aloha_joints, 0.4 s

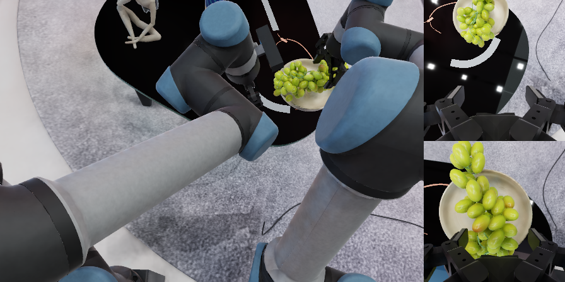R joints -199 -67 98 -120 -85 58, 611 -293 117, -1 9 -100, -97 -23 -1, 85. L joints -226 -85 114 -140 -92 27, 483 -64 224, 22 -29 -93, -94 -32 -13, 85. Camera 21 37 882, 43 -1 -90, 2 -100 2
[-3.940, -1.487, 1.983, -2.438, -1.611, 0.467, 1.00, -3.472, -1.167, 1.719, -2.087, -1.490, 1.012, 1.00]

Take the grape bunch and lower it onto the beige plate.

[-3.940, -1.487, 1.983, -2.438, -1.611, 0.467, 1.00, -3.477, -1.198, 1.684, -2.029, -1.490, 1.006, 1.00]
